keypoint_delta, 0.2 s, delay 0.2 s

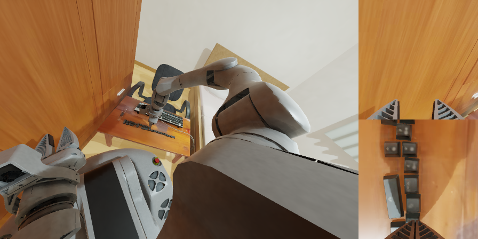R 32 657 502, 2 99 14, 10 -14 98, 0. L -251 402 184, -55 36 75, 70 -30 65, 35. Base. Head -43 54. Camera 687, 29 67 68, 92 -39 0

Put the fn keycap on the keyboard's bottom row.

R500508500499500496500499505 L500500500503498503497501497 B500500500 E500499
